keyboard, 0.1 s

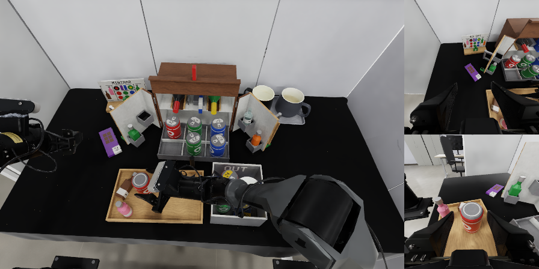R -161 561 223, -91 36 22, 24 1 97, 70. L -341 413 283, 3 73 69, 100 0 -5, 71. Camera 638, 0 82 57, 100 0 0

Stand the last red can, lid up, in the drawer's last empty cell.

R> a1 f2
